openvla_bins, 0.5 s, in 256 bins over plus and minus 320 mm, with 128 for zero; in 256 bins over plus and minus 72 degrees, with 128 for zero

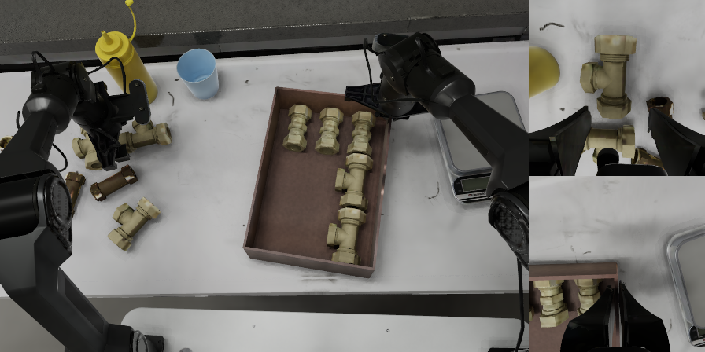R 219 -108 846, 14 19 97, 98 14 -16, 4. L -268 -66 906, 9 28 95, 20 93 -30, 64. Camera 845, -11 -36 -93

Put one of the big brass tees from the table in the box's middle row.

128 128 128 128 128 128 0 129 130 132 128 128 128 162
